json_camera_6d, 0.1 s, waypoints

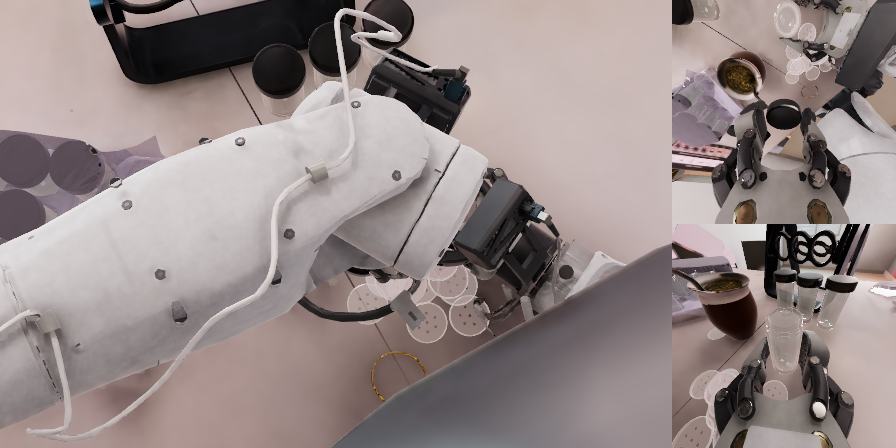R 68 -43 948, -80 -57 16, 59 -80 13, 42. L 21 17 803, 0 16 99, 88 47 -8, 45. Camera 978, 0 -15 -99
{"right": {"position": [0.068, -0.043, 0.948], "rotation": [-0.053, -0.195, -0.979, 0.592, -0.796, 0.127], "gripper": 0.042}, "left": {"position": [0.021, 0.017, 0.803], "rotation": [0.476, -0.868, 0.143, 0.880, 0.470, -0.075], "gripper": 0.045}}

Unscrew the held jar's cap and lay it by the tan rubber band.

{"right": {"position": [0.056, -0.062, 0.941], "rotation": [-0.055, -0.196, -0.979, 0.592, -0.796, 0.126], "gripper": 0.026}, "left": {"position": [0.002, 0.088, 0.797], "rotation": [0.473, -0.870, 0.139, 0.881, 0.467, -0.075], "gripper": 0.030}}
